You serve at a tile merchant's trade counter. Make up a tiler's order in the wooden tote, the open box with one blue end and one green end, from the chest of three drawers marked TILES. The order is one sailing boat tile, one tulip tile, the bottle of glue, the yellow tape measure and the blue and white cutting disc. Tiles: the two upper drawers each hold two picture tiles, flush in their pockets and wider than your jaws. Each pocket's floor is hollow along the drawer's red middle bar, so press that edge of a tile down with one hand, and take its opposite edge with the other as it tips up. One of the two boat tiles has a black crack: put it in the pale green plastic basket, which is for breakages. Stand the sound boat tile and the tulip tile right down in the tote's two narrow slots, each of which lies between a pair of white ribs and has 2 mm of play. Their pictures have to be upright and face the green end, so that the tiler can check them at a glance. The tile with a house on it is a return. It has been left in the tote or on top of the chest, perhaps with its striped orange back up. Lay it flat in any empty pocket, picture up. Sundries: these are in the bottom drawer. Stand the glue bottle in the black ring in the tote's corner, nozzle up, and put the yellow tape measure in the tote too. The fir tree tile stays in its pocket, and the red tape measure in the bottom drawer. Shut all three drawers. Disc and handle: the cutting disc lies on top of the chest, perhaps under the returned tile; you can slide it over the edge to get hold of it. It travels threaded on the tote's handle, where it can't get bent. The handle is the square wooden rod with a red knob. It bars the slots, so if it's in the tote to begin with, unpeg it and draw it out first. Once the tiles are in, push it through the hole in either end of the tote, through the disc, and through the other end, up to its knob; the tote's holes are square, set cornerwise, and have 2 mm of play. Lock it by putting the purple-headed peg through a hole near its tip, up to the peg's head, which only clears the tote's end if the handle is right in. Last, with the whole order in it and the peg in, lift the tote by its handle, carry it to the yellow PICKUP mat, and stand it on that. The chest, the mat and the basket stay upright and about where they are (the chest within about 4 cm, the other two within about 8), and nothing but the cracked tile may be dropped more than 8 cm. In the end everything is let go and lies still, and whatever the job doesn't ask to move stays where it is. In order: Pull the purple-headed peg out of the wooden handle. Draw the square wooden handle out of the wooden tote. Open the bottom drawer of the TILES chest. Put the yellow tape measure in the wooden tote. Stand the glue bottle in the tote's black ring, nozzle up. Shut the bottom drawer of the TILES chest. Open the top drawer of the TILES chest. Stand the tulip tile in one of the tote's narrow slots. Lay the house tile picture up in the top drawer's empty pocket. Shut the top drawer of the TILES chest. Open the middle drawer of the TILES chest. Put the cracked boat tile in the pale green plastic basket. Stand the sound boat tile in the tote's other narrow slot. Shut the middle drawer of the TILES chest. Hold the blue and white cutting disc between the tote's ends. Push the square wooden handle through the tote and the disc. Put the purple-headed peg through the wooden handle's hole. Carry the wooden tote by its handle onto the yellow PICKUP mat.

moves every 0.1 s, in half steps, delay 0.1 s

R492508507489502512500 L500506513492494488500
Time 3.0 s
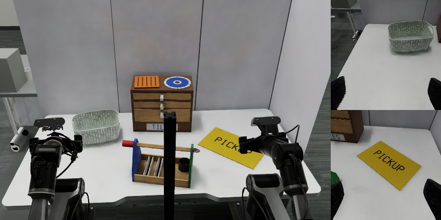C533 R575659446493547588599494511100 L414655436480548585598506520100

R483516512478504522500 L498510524482488477500
R474522517469506532500 L499514534476482468500
R470520517465508535500 L500510538476480466500
R467516515466508537500 L505510539474478467500
R465516516466508537500 L507510540474476467500
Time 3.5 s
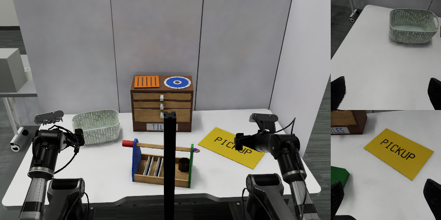C533 R571663448488560579599511507100 L414658441481563575596494529100

R463516517466510537460 L514512542474476467460
R461516515465512535460 L523516543475474464460
R456514515467512534460 L531516542476472466460
R455512515467512534463 L533516542475470469476
R452512514467514532476 L532514540474468473489
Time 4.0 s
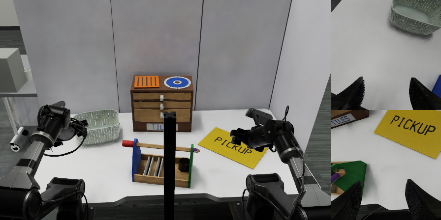C533 R564668451476573563594535495045 L419662450488580558586479546049

R450510515467516532492 L539514540475468475500
R453508516466518531500 L551516540474468473500
R453508518467516528500 L559520537474466473500
R444506515468516530500 L565522537472466474500
R439504514467516532500 L569522536472466474500
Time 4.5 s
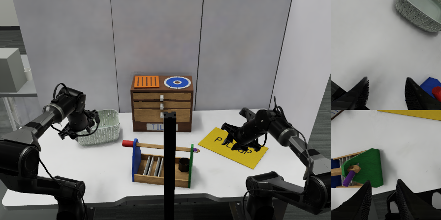C533 R554672452465582546583549475029 L427665458491591540570477568043

R437502513467518532500 L573524534473464475500
R434500512467518532500 L579524532473464477500
R434500510466518531500 L580526532471462478500
R432500510465518529500 L582526531472462480500
R452498508477512520500 L557518519480474486500
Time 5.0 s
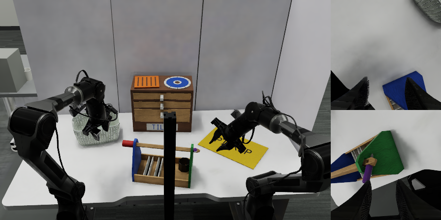C533 R542673453453583530568556453029 L442671467498598522547482586043

R454498507479512518500 L556516515481476487500
R456498507478512516500 L555516513481476487500
R454498507476512517500 L558516516481476487500
R468496506485510511500 L541512507487484492500
R481496506492506507500 L534510506489486493500
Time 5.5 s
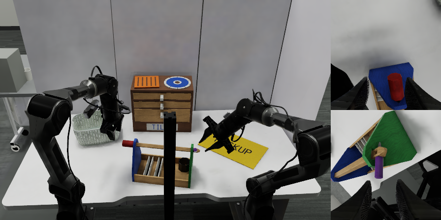C533 R533674454446581520558554439029 L452675472504599510530489595043

R491496505 L531508504489488493500
R493496504 L531510504489488493500
R495496504 L528508501490490495500
R495496504 L525506500492490496500
R497496503 L523506501492492496500
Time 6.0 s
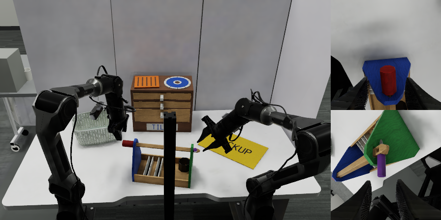C533 R532674454445581519556553436029 L457677474507600506522492597043

R497498503 L523506501492492496500
L523506501492492496500
L521504499492494496500
L514502497495496497500
L509500495
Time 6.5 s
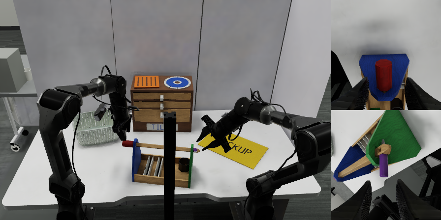C533 R531674454444581520555554436029 L461678475509600504517495598043

L507500496
L507500496
L507500496
L505500496
L503500497
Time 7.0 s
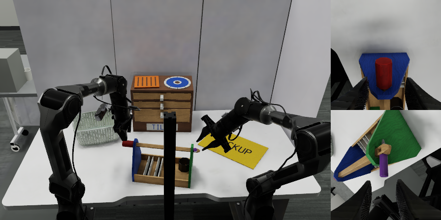C533 R531674454444581520555554436029 L461678475509600503517495598043

hold
hold
hold
R493512504 L502518499498500501500
R484526510503498501500 L504536499496498501500
R481532513 L504546501
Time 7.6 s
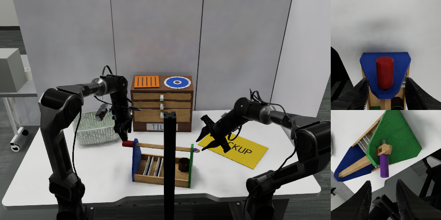C533 R530674455444580520555554436029 L462679474509600501517497599043

R482536510 L505550503
R485532505 L505542503
R488528502 L505536503
R493520498 L503524503
R499512496 L501514504
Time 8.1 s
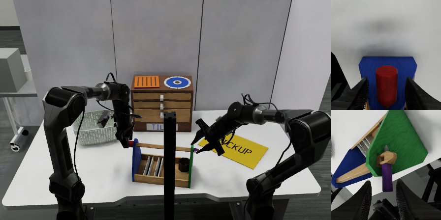C533 R526680458444580520555554436029 L462687474508600499516499599043

R503510495 L501508502
R503508495 L500506500
R503508495499496498471 L500506500502500499460
R504508494499496498471 L498504501502500499460
R504508494497498499486 L500502500500500500472
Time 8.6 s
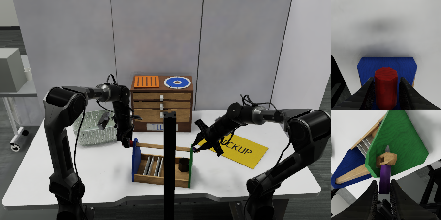C533 R526681458443580520555554437014 L463688474508600500516499599026

R503506495497498499488 L500500500500500500476
R503504495497500499488 L500500500500500500476
R503504495497500499488 L500500500500500500476
R501504496
R501504497 L500500500
R502498493
R500492487
R499486485
R499482484
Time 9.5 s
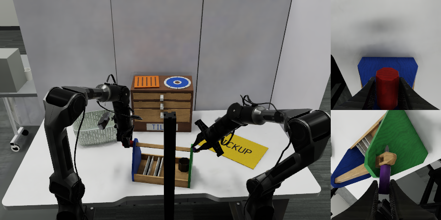C533 R526681457444580520555554436013 L463688474508600500516499599025

R497478480
R497472478
R496470476
R496472476
R498476482
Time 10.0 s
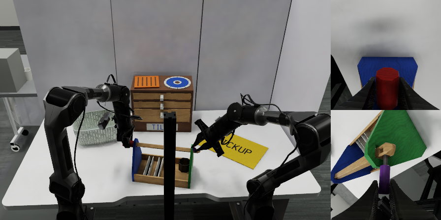C533 R526678454444581519555554436012 L463688474509600500517499599025

R498478482
R498478482
R498476482
R497476484
R497478491
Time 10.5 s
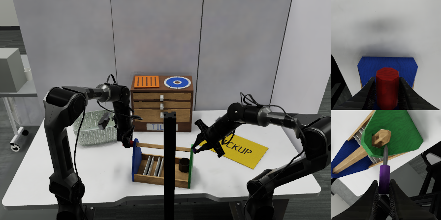C533 R525676450445582517556551435012 L463688474509600500516499599025

R494476502508500504490
R496476508508500506490
R497476510508500506490
R495478510508498504490
R497478510510498503490
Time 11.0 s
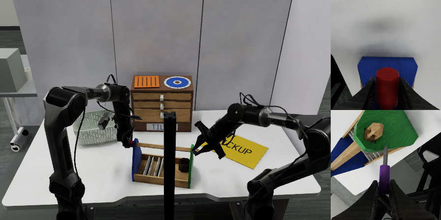C533 R525676448445582516557550435012 L463688474509600500516499599025

R496482508508498504490
R497488505
R499494504
R501498502
R501498502
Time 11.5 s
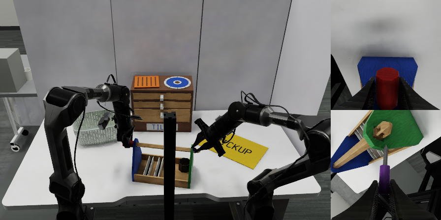C533 R525674449444581518556553437012 L463688474509600500516499599025

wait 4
R508490510511496501490
R517480520524492502490
R528478533534490499490
R535482541539488497490
R542506549539490491490
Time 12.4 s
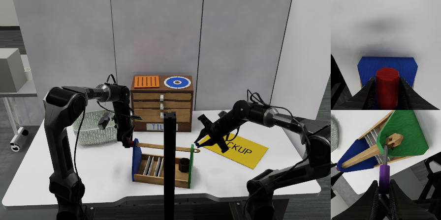C533 R528670453443578526559561447012 L463688474509600500516499599025

R546526556541492484490
R533528542527496487490
R527540537523496486490
R527556537522496484490
R529564537521496482490
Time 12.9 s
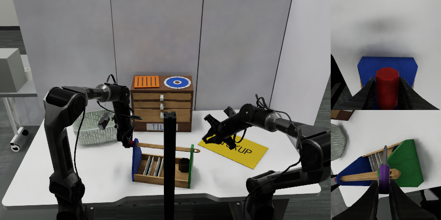C533 R536674462447574541567566466012 L463688474509600500516499599025

R531574530520496478490
R530582521518496477490
R529582516515496476490
R530584507516496471490
R531586498514496468490
